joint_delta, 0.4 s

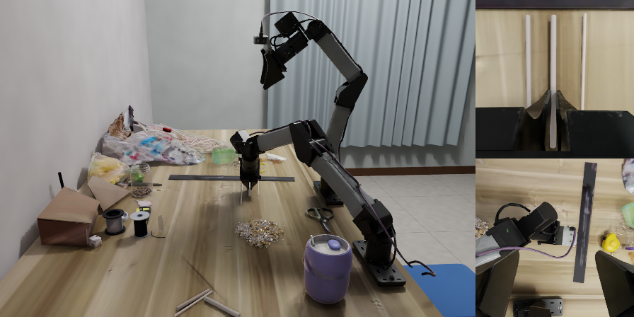R joints -10 77 126 -87 -6 -10, 249 -271 425, 78 -5 -62, 0 -100 7, 87. L joints -55 147 124 -30 27 31, 294 -300 20, -7 -70 -71, -100 10 0, 6. Camera 424 1114 597, -6 -95 -31, -100 6 0

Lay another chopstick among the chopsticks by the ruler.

L498499498501501496494
